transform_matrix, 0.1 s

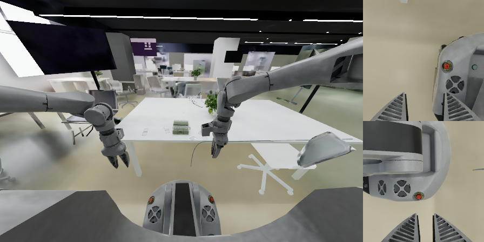R 176 -182 132, 0 0 -100, 100 -4 0, 20. L 147 352 78, 0 1 -100, 10 -99 -1, 50. Base. Camera -240 24 601, 87 -2 -50, -2 -100 2
right matrix: 0.039 0.999 -0.002 0.176 0.999 -0.039 0.003 -0.182 0.003 -0.002 -1.000 0.132; gripper: 0.020
left matrix: 0.995 0.103 0.003 0.147 0.103 -0.995 0.006 0.352 0.004 -0.006 -1.000 0.078; gripper: 0.050
base: 0.000 0.000 0.000

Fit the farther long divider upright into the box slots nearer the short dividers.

base: 0.010 0.000 0.000
